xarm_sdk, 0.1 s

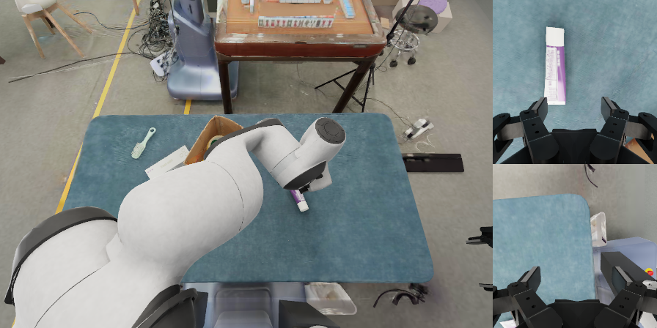R 285 -536 300, -4 2 -100, -100 2 4, 85. L 515 -133 140, 2 5 -100, -43 90 4, 65. Camera 246 3 852, 40 4 -92, 9 -100 0
right.set_servo_cartesian([285.0, -535.6, 300.0, 177.8, 1.4, -91.4])
right.set_gripper_position(850)
left.set_servo_cartesian([514.7, -133.2, 139.8, 177.8, 2.5, -154.4])
left.set_gripper_position(650)

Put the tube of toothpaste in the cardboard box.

right.set_servo_cartesian([285.0, -535.6, 300.1, 177.8, 1.3, -91.3])
left.set_servo_cartesian([503.3, -166.7, 122.3, 179.3, 0.3, -156.8])
left.set_gripper_position(651)
